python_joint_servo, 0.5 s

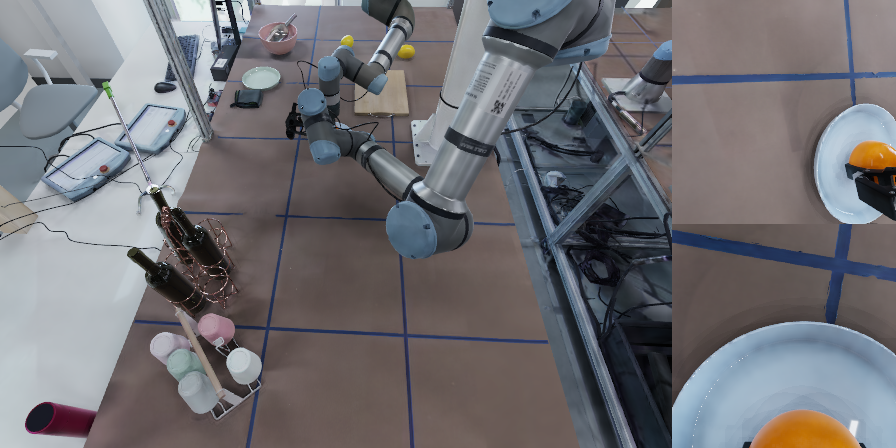R joints 29 -37 71 -84 109 59, 466 -2 26, 0 0 -100, 17 -99 0, 66. L joints -45 -115 -93 -126 -132 -67, 482 186 146, -4 -42 -90, -9 -90 43, 87. Camera 383 1102 1001, 4 -56 -83, -100 -5 -1
right.servo_j([0.503, -0.644, 1.236, -1.460, 1.902, 1.032])
right.gripper.move(0.066)
left.servo_j([-0.781, -2.010, -1.629, -2.192, -2.312, -1.171])
left.gripper.move(0.087)

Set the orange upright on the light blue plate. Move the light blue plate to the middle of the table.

right.servo_j([0.502, -0.643, 1.220, -1.446, 1.901, 1.034])
right.gripper.move(0.026)
left.gripper.move(0.088)
